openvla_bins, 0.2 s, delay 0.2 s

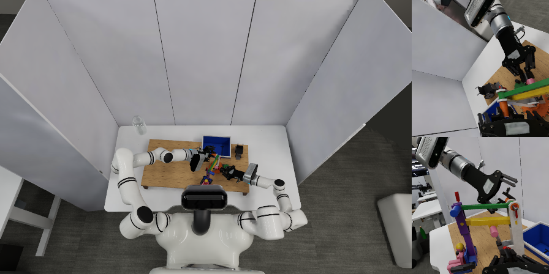R 95 190 1398, -86 -21 47, 47 -68 57, 12. L 38 94 1363, 72 2 69, -36 87 34, 13. Camera 1510, 2 -48 -87

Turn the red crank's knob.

130 124 131 128 128 128 0 128 128 128 128 128 128 0
